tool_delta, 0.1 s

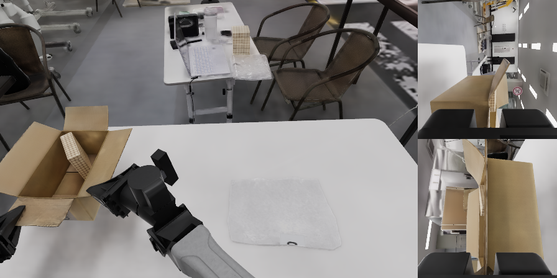R -270 471 327, -79 15 60, 18 98 -1, 2. L -407 477 284, -14 11 98, 4 -99 11, 4. Camera 655, -2 70 72, 100 3 0

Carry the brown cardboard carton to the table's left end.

R481530526497498503498 L522469503506500498496
